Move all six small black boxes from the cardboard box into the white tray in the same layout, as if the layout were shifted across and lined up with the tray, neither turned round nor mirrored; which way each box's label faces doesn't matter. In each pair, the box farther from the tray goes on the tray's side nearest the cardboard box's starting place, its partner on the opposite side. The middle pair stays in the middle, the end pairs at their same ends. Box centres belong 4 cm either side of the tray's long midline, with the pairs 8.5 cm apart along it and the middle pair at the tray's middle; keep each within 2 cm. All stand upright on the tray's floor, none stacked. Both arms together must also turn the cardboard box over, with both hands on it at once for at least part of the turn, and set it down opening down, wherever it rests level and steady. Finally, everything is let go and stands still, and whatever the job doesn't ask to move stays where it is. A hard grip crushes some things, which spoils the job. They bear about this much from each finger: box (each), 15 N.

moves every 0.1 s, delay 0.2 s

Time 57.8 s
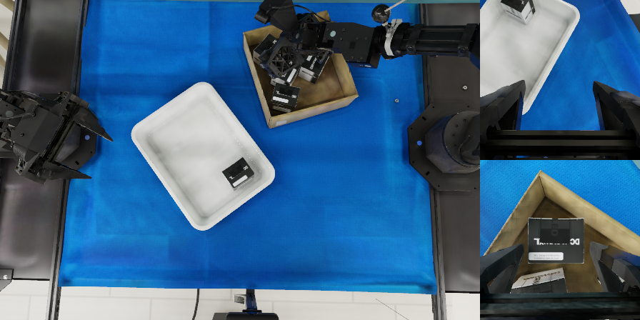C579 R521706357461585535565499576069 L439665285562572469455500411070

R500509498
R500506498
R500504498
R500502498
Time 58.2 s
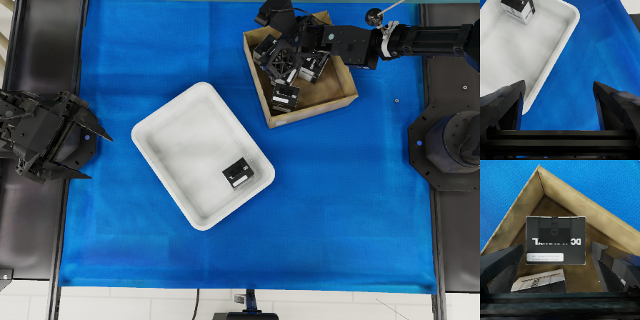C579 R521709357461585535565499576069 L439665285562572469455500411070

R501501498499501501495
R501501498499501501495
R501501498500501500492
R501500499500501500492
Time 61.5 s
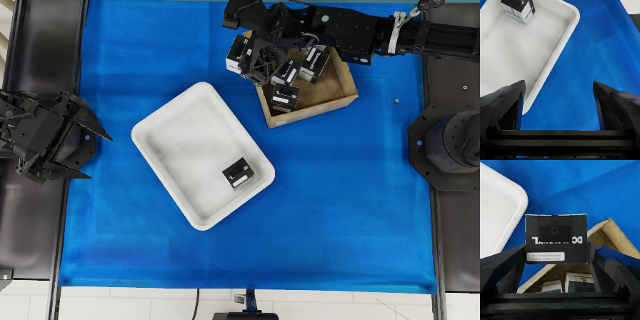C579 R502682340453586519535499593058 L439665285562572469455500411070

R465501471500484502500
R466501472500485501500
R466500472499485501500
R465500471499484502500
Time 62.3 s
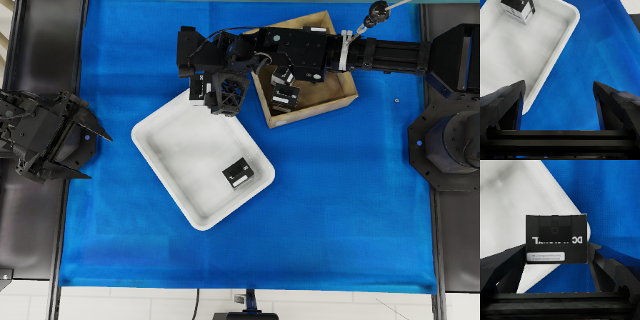C579 R480685321449586499496499600058 L439665285562572469455500411070

R467500471499484502500
R466502470499484502500
R468502472499485502500
R473511475499488502500
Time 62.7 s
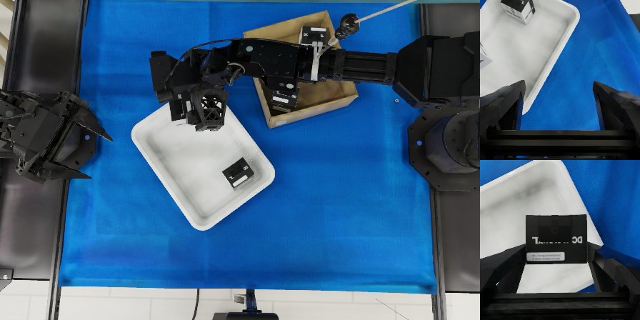C579 R469688313451586489477500597058 L439665285562572469455500411070

R477519478499491502500
R481519484500494502500
R488518489500497502500
R492515494
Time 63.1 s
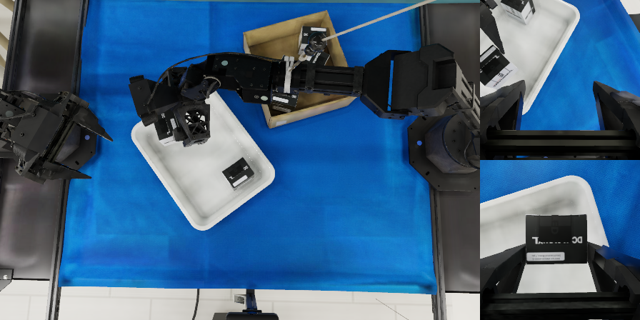C579 R463696307453587484467500594058 L439665285562572469455500411070

R494514496
R497514497
R498512497
R498509497
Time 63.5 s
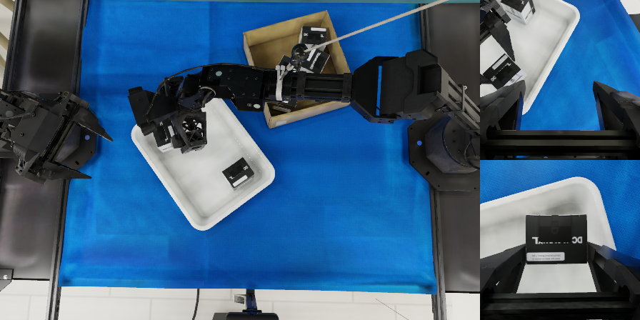C579 R462702306452586484467499594058 L439665285562572469455500411070

R497508497
R498507497
R498506497
R498506497
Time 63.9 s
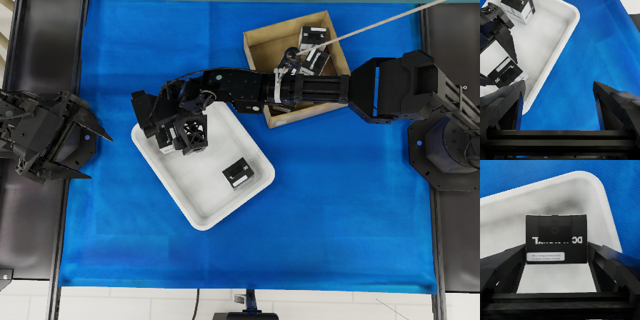C579 R462706306452586483467500594058 L439665285562572469455500411070

R498505497
R497502497
R498500497
R498498497
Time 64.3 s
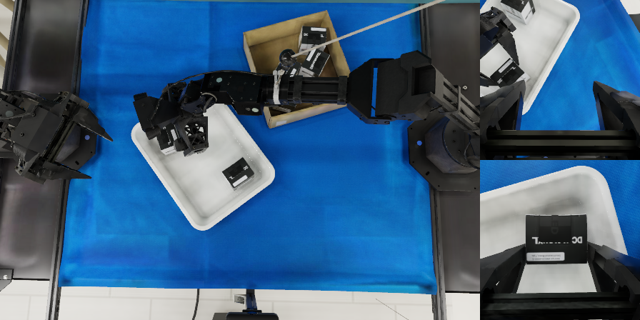C579 R462708306452586483467500594058 L439665285562572469455500411070

R497497497
R498497497
R498497497
R498497497
R499497497
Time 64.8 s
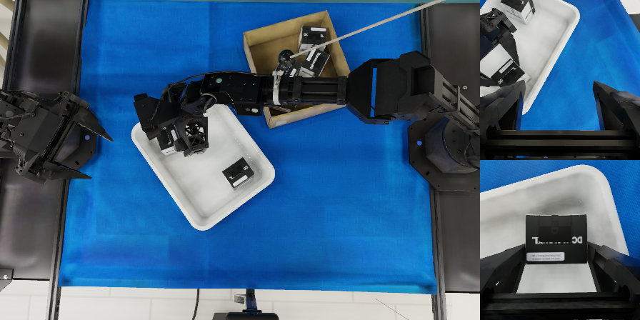C579 R462708306451586483467500594058 L439665285562572469455500411070

R499497498
R499498500
R499498501
R499498501
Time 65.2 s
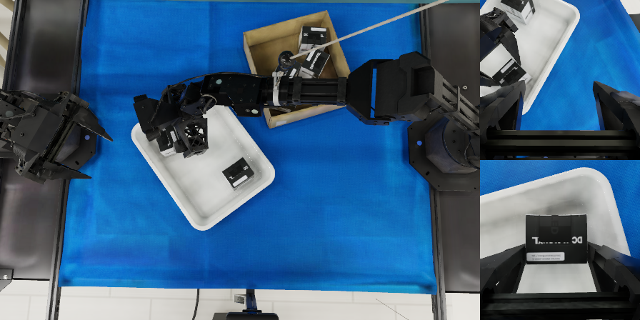C579 R462708305451586483467500594058 L439665285562572469455500411070

R499498500
R499498501
R499498501
R499498500
R499498500
R499498501
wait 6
R500500500500500500514
R500499500500500500512
R500500500500500500509
hold
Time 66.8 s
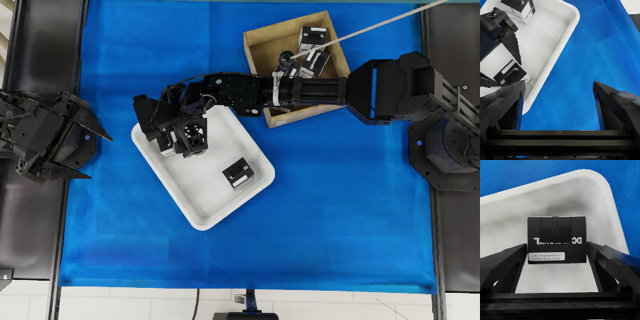C579 R461708305451585483467500594068 L439665285562572469455500411070

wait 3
R498492500
R495484500
R501468503
R508460505500499498500
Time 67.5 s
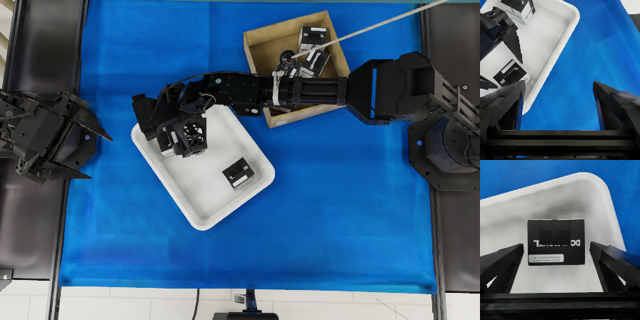C579 R460704305451585483466499594069 L439665285562572469455500411070

R520462511501496498500
R529465517501494498500
R536474521502493497500
R528485518501496496500
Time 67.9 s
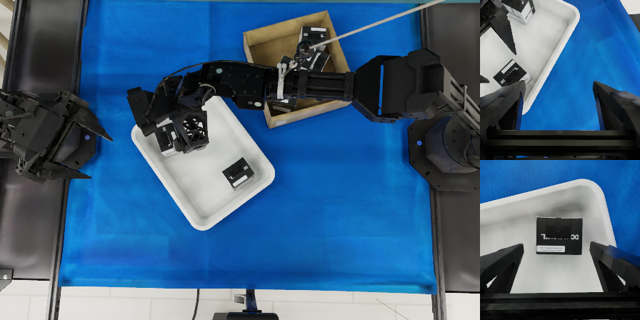C579 R465694306454586481461499592069 L439665285562572469455500411070

R530491515501495496500
R534495515502492495500
R540495518502491495500
R531496517501494496500
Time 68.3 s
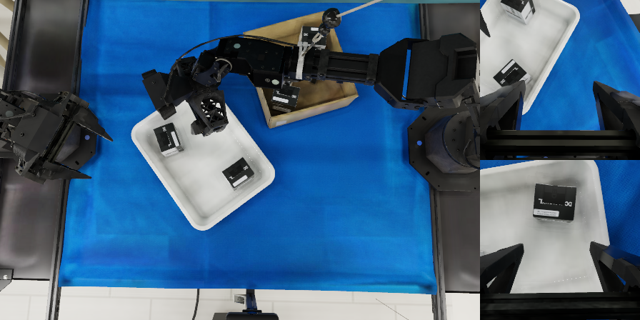C579 R477690313460589479452499588069 L439665285562572469455500411070

R532498518501494496500
R536500518502492495500
R541499519503491494500
R531499516502494495500
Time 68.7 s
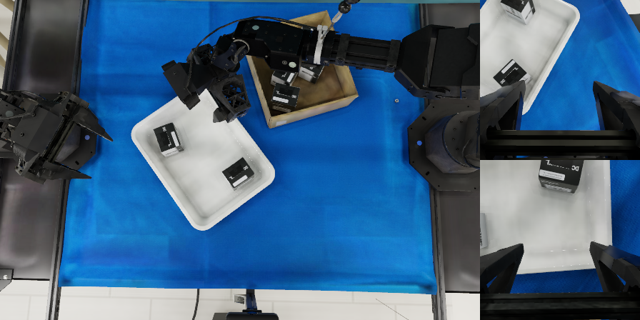C579 R486689318465591478445499583069 L439665285562572469455500411070

R532500516502494495500
R536501516502492495500
R542500519503491494500
R533501517502494495500
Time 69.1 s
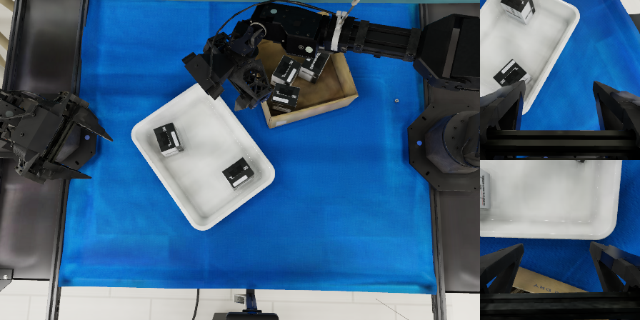C579 R498688324472593478435499576069 L439665285562572469455500411070

R533502517502493495496
R537503516503492494500
R542502519504491494500
R533503515502494495500
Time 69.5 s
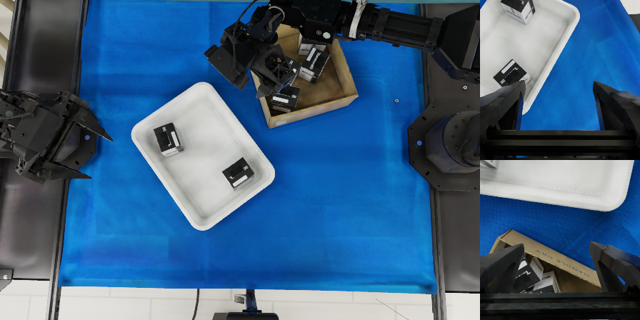C579 R509687330478595479428498569066 L439665285562572469455500411070

R533504515502493495500
R537504516503492494500
R542503519504491494500
R534504515502494495500
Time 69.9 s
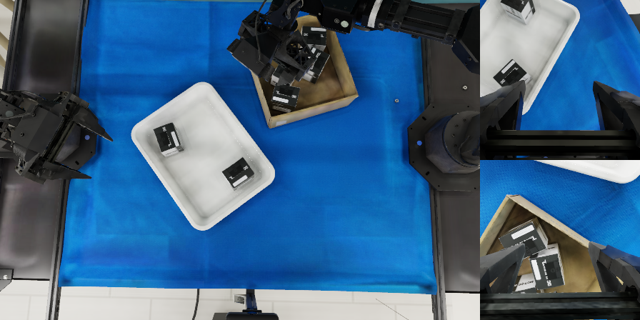C579 R520686336483597482421498562066 L439665285562572469455500411070

R534505515502494495500
R537506515503492494500
R542505518503490494500
R534505514502493495500
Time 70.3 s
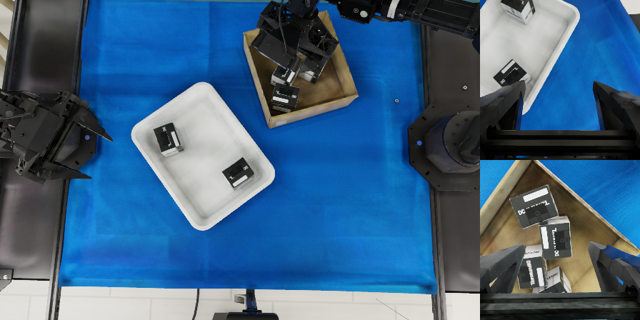C579 R530686342488598485415498553066 L439665285562572469455500411070

R532508512501495495500
R531510510501496496500
R530511510501496496500
R527511510500497496500
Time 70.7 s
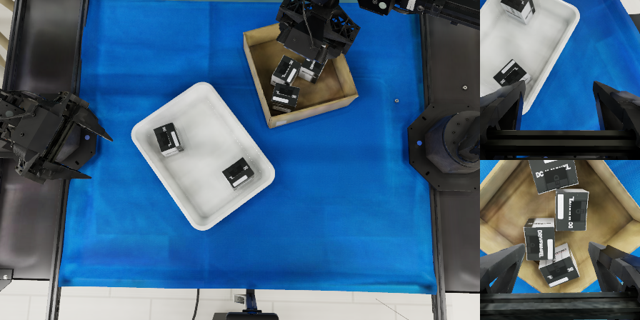C579 R539686346491599488412498547066 L439665285562572469455500411070

R520510507500498496500
R514513502499499496500
R511516500499500497500
R510518499498500497500
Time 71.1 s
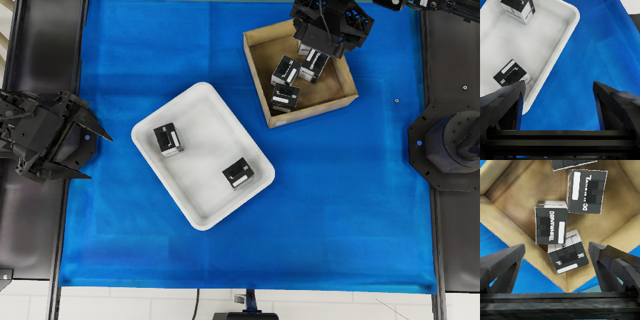C579 R545687349492599489411498545066 L439665285562572469455500411070

R509517499498500497500
R509516499498500497500
R508517499498500497500
R509518498497500496500
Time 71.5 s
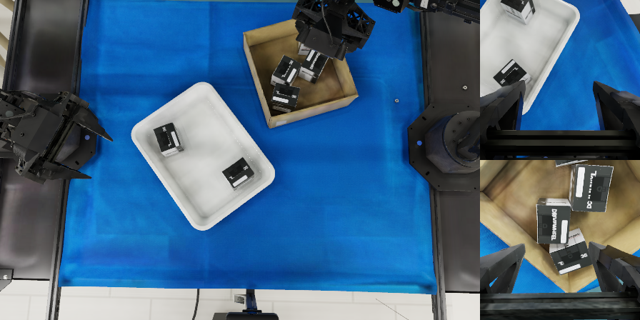C579 R546690350492599490410497544066 L439665285562572469455500411070

R508516498497500496500
R507515497497500496500
R507514497497500496500
R507514497497500496500
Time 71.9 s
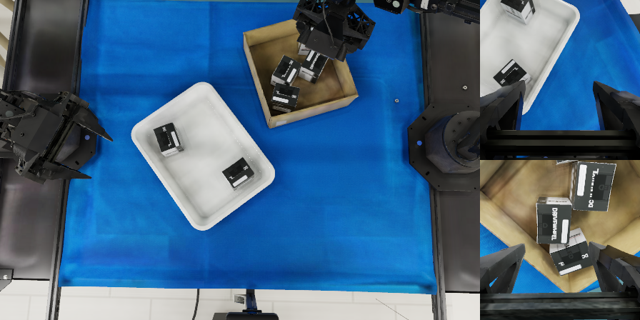C579 R546690350491599490410496544066 L439665285562572469455500411070

R507513496497501496500
R507513497497501496500
R505510497497500497500
R503506498
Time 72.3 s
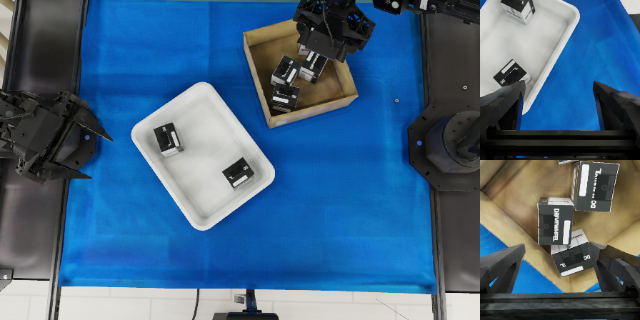C579 R547693350493599489410499544066 L439665285562572469455500411070

R502503499
hold
hold
hold
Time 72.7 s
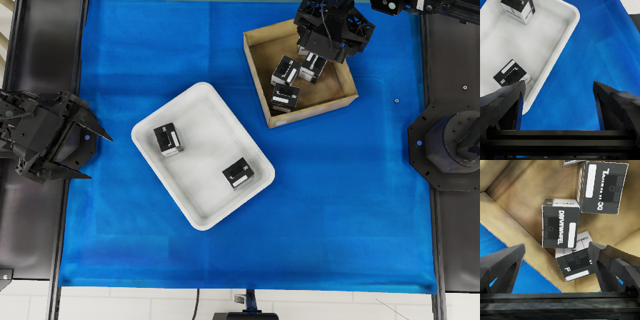C579 R548694350494599488410500545066 L439665285562572469455500411070

hold
R497511499500502500500
R493521498501503500500
R493518498501503500500
R495517497
R497516497
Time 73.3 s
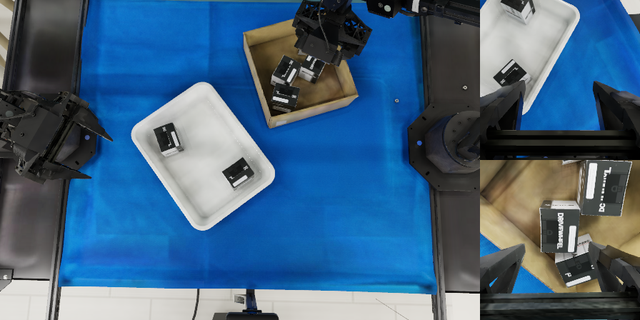C579 R547699350494599488412500547066 L439665285562572469455500411070

R498513497
R498512497
R497511497
R497510497
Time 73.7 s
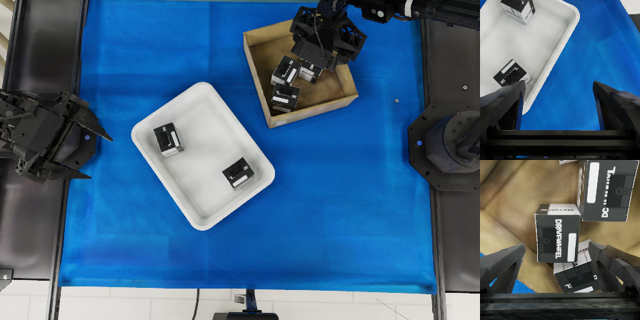C579 R547704350494599488412501548066 L439665285562572469455500411070

R497506497
R497506497
R497507497
R498508497
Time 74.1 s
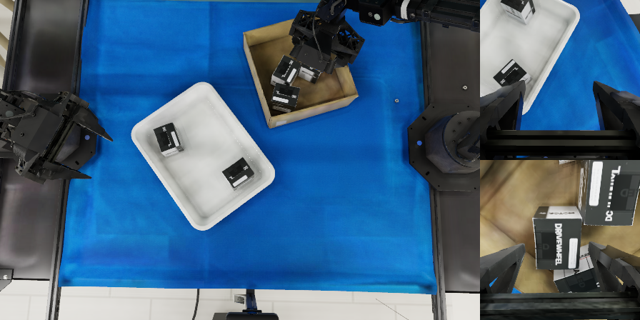C579 R547707350494599488412501548066 L439665285562572469455500411070

R498508497
R498505497
R497502497
R497500497
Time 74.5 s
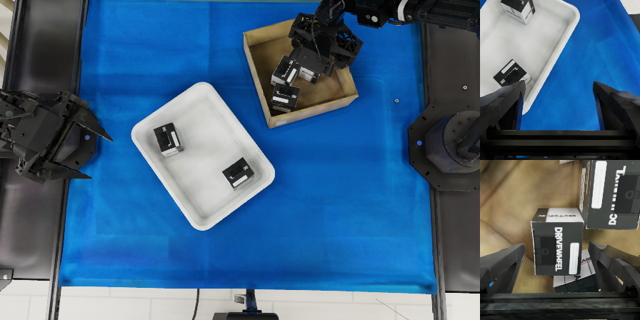C579 R547709350494599488412501548066 L439665285562572469455500411070

R497500497500499500495
R497500497500499500495
R497499497500499500492
R497499499500499501492
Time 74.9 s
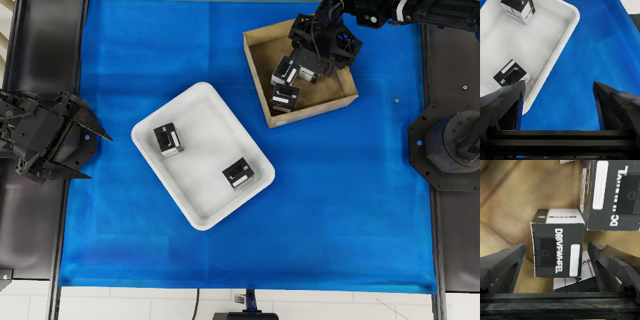C579 R547709350495599488412501548062 L439665285562572469455500411070

R498499500500500501492
R499499500501500500492
R499499500501500500492
R500499500500500500492
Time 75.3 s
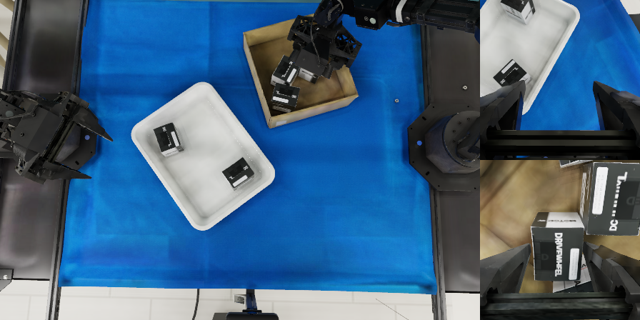C579 R546709349494599488412501547049 L439665285562572469455500411070

R500500501500501500492
R500500501500501500495
R500499501500501500495
R500499501500500500506
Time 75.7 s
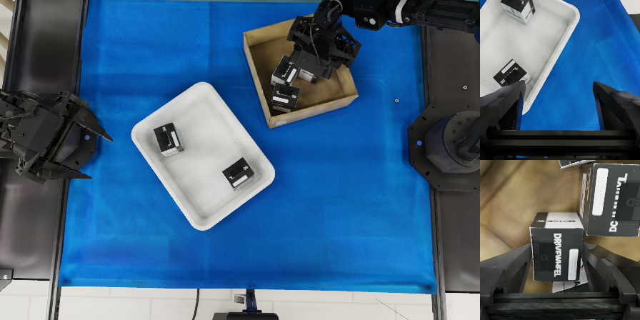C579 R546709349495599488412501547047 L439665285562572469455500411070

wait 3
R497494503
R494489505
R495476504
R498467502
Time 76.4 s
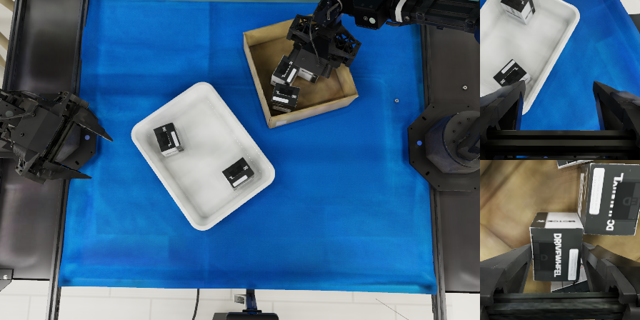C579 R545708349494599488412501547047 L439665285562572469455500411070

R500457501
R500451501
R495450495501502502500
R491453490501503501500
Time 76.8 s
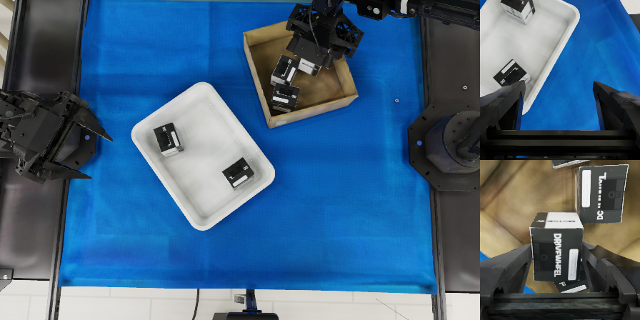C579 R544694350495599487412502548047 L439665285562572469455500411070

R481466480501504501500
R474480471501504501500
R472489469501504501500
R470494470501505501500
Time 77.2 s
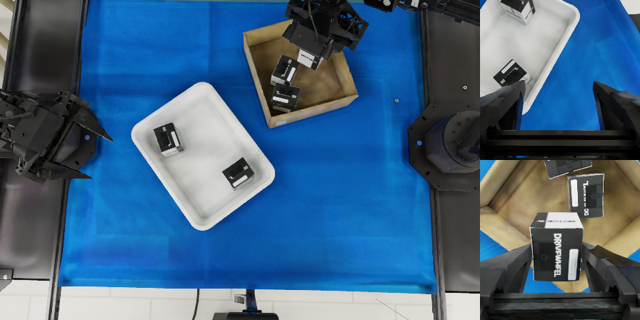C579 R538685344494599488416502554047 L439665285562572469455500411070

R469499472501506501500
R467502472500506500500
R476502481500503501500
R476501481500504501500
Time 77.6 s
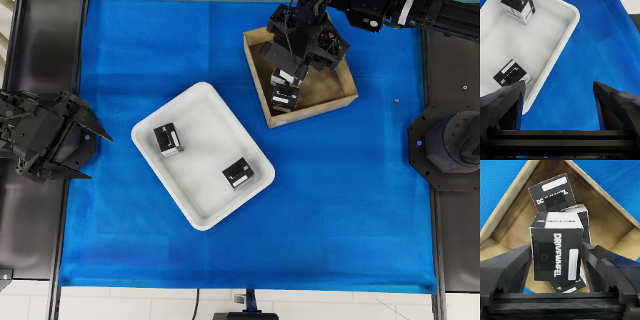C579 R528684334493599489420501560047 L439665285562572469455500411070

R472502478500505501500
R467502472500506500500
R475501477501503501500
R476501478501503501500
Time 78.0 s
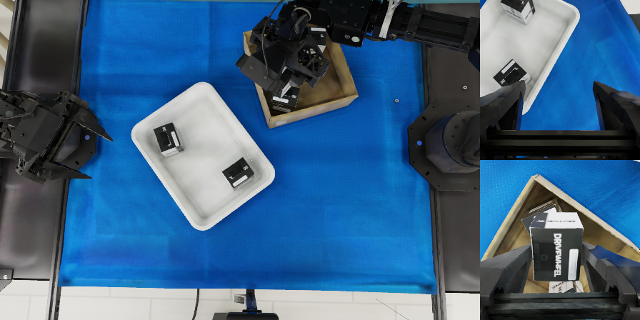C579 R519685327492599490425501566047 L439665285562572469455500411070

R472500478501505501500
R467501475500506501500
R476500478500503501500
R476500479500504501500
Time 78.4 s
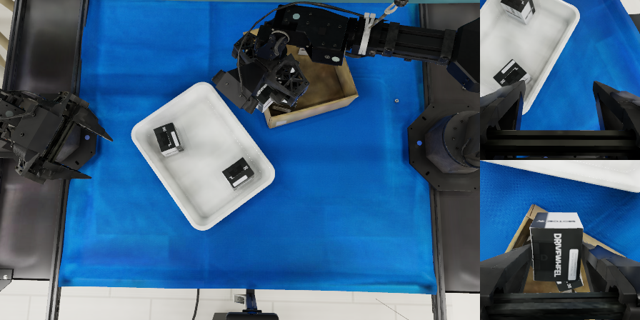C579 R511686321492599491429501571047 L439665285562572469455500411070

R472499478501506501500
R467500473501506501500
R476499478501503501500
R476500477500503501500
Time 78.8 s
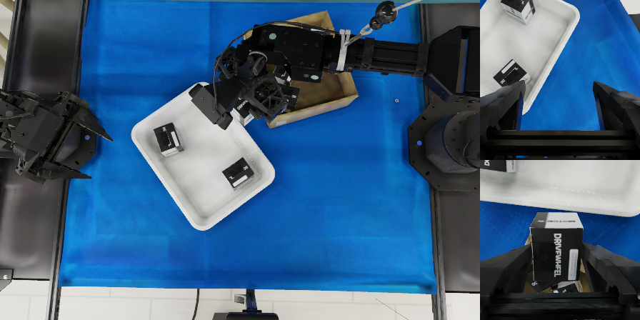C579 R501687313491599492435501576047 L439665285562572469455500411070

R473502478500505501500
R469504475500506502500
R472514475501504502500
R478523479
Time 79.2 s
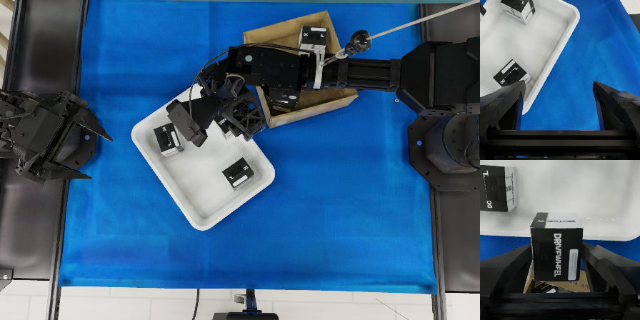C579 R493689307491599492440501580047 L439665285562572469455500411070

R484521486501501502500
R490519493
R494516498
R497517500
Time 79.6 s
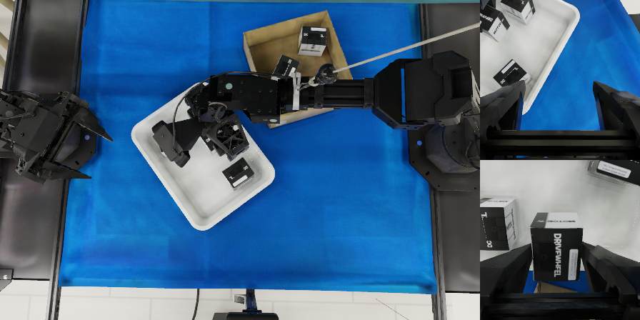C579 R488698302491599493442501581047 L439665285562572469455500411070

R500515499
R500512499
R500509499
R500508499
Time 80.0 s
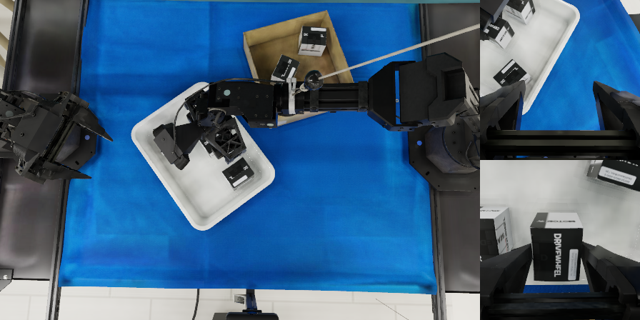C579 R487704302490599493442500582047 L439665285562572469455500411070

R500508499
R500508499
R500507499
R500506499
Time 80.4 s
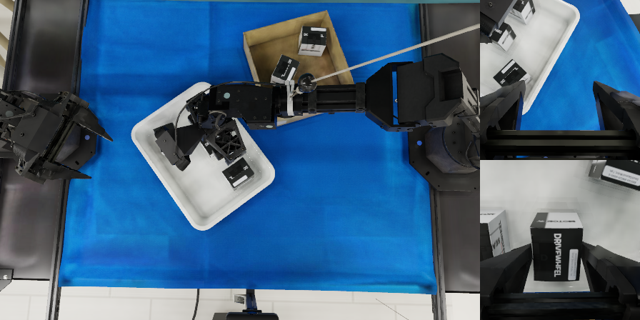C579 R487707302490599493442500582047 L439665285562572469455500411070

R500502499
hold
R500499499
R500499499
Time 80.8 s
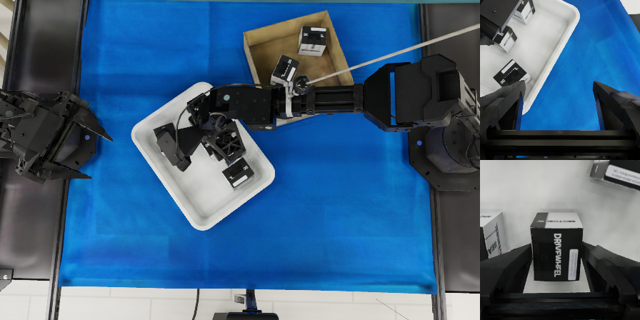C579 R487708302490599493442500582047 L439665285562572469455500411070

R501499499
R500498499
R500497498
R499496498
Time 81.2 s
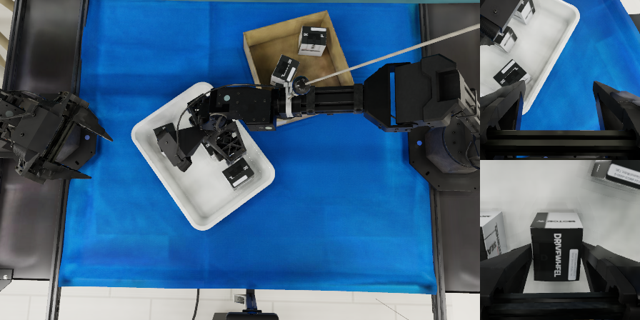C579 R487709302490599493442500581047 L439665285562572469455500411070

R499496498
R499496499
R499496500
R499496500
R499496500
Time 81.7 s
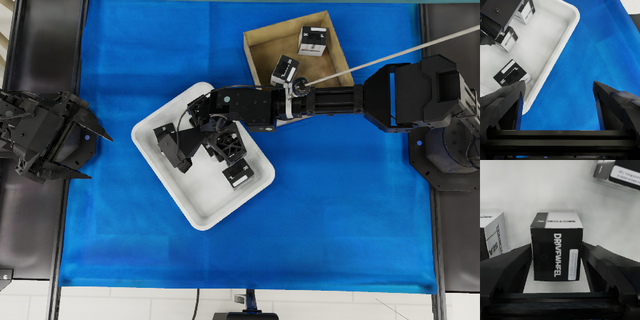C579 R487709302490599493442500581047 L439665285562572469455500411070

R499497500
R499497500500500500518
R499497500500500500518
R499497500500500501512
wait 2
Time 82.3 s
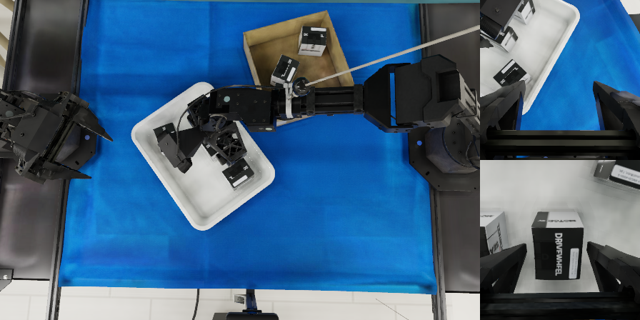C579 R487708301490599493442500581064 L439665285562572469455500411070

hold
hold
R498494500
R496486500
R498471502
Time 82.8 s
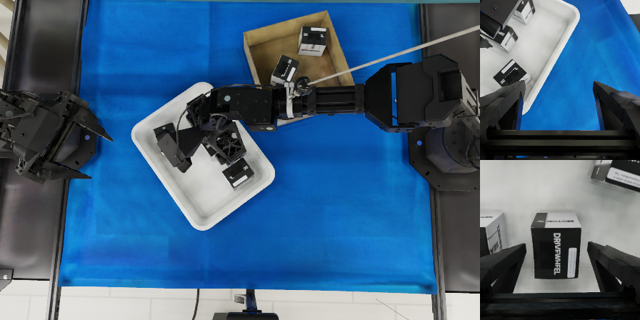C579 R487707301489599493442499581064 L439665285562572469455500411070

R501460505500501500500
R511463514499504500500
R519469523499508501500
R525477530499510501500
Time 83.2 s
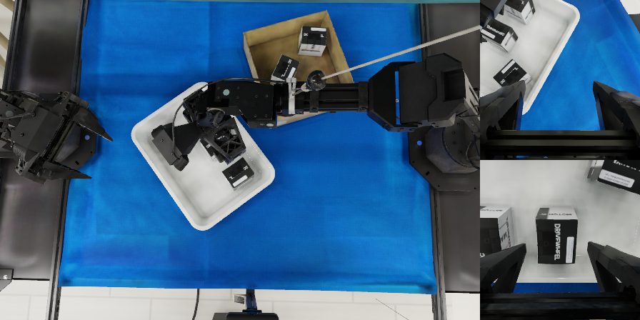C579 R488695302489599493442500581064 L439665285562572469455500411070

R529487535499512501500
R530494536499512501500
R531499536499512501500
R521501524499509500500
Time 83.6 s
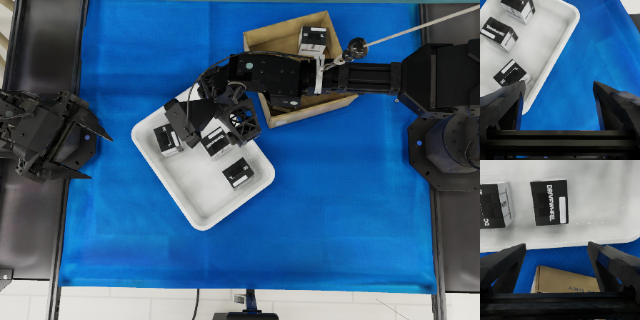C579 R498689312486599493451499587064 L439665285562572469455500411070

R521503525499509500500
R524505528498510500500
R529504533498512501500
R521504527499509500500
